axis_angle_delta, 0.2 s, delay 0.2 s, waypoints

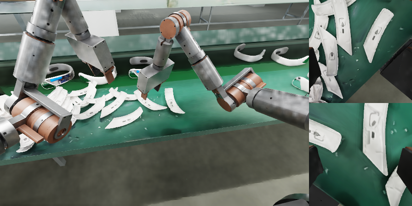R 644 -86 129, 22 17 -96, 60 -80 -1, 72. L 635 88 240, 13 -14 -98, -76 -65 -1, 72. Base. Head -10 43. Camera 149 -15 532, 72 -13 -68, -18 -98 0

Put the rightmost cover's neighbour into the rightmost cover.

right position: 0.0 0.0 0.0; rotation: 0.74 0.01 0.67 0.5
left position: 0.0 0.1 0.0; rotation: 0.02 -1.00 0.08 0.8
base: 1.0 0.0 0.0
